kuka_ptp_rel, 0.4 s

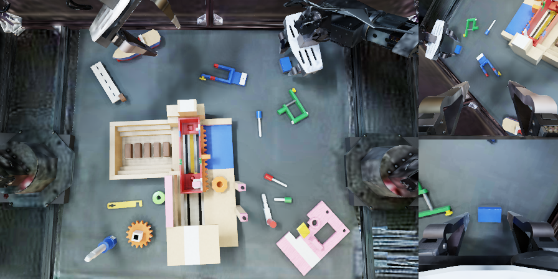R joints -52 16 17 1 56 112, 301 -217 51, -2 0 -100, 96 29 -2, 60. L joints 49 4 3 -33 66 -68, 255 92 246, -10 -57 -81, -59 69 -42, 61. Camera 0 1 699, 12 0 -99, 1 -100 0

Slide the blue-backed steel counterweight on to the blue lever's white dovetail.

R: PTP_REL {A1 -0.05, A2 -0.03, A3 0.09, A4 0.00, A5 -0.06, A6 -0.06}
R: GRIP(61.2)
L: PTP_REL {A1 -2.05, A2 6.33, A3 -1.67, A4 0.42, A5 -3.38, A6 -9.11}
L: GRIP(61.2)
